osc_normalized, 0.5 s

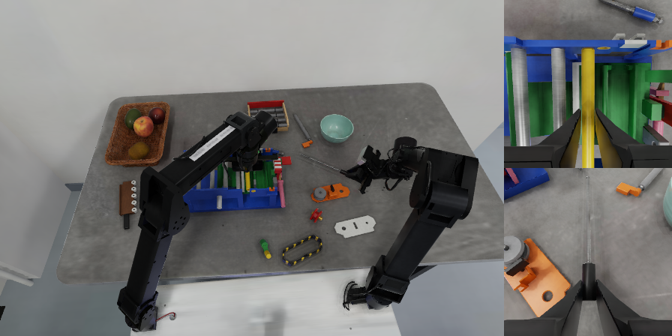R 377 -336 42, 40 56 -72, 81 -59 -1, 14. L 372 7 127, 26 1 -97, -3 -100 -2, 13. Camera -134 23 865, 57 -4 -82, -8 -100 -1

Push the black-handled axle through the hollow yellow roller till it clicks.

[0.000, 0.000, 0.000, 0.000, 0.000, 0.000, 1.00, -0.002, -0.063, -0.002, 0.000, 0.000, 0.000, 1.00]
